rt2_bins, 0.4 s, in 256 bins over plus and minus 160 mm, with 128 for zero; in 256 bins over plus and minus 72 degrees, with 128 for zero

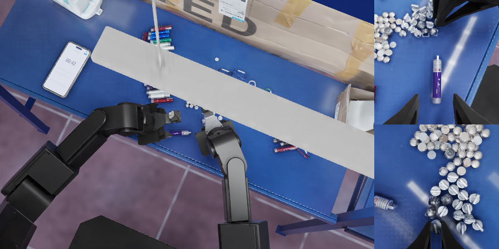R 523 -53 32, 31 31 -90, 72 -70 1, 11. L 476 53 64, 28 -51 -81, -88 -47 0, 35. Camera 207 -108 1387, 22 9 -97, 40 -92 1

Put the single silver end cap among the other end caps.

0 127 128 125 128 128 128 255 131 120 124 129 128 127 165
